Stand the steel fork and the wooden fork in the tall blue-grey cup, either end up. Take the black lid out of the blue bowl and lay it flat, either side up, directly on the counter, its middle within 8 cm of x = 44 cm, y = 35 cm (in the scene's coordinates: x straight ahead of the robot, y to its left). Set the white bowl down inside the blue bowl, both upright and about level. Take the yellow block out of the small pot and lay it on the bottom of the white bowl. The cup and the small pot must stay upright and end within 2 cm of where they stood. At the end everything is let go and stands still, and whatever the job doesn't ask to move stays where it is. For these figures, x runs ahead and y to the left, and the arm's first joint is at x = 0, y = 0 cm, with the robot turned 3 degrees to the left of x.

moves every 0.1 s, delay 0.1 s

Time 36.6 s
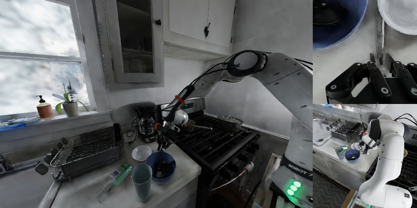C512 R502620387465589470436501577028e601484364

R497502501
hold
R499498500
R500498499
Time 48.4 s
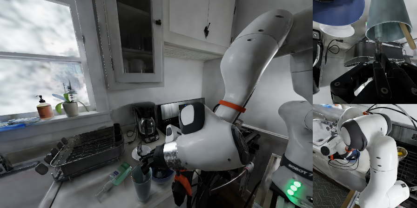C512 R481580331435559549440501420010e606465328

R487522496
R487521496
R488517497
R488516497
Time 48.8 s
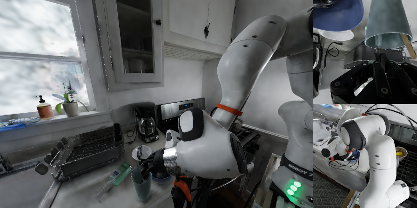C512 R480584331435558549440501420010e603467328

R488515497
R488516497
R489517497
R489517497
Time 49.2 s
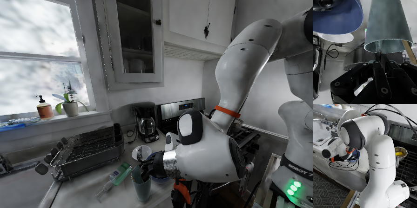C512 R480587331435558549440501420010e601468329

R489514497
R489511497
R489508497
R489507498
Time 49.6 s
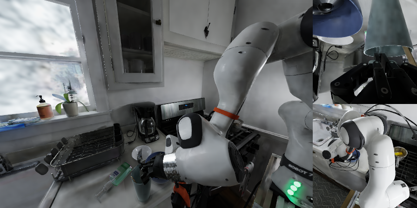C512 R480589330435559549440501420010e600469329

R491507498
R493506499
R496504500
hold
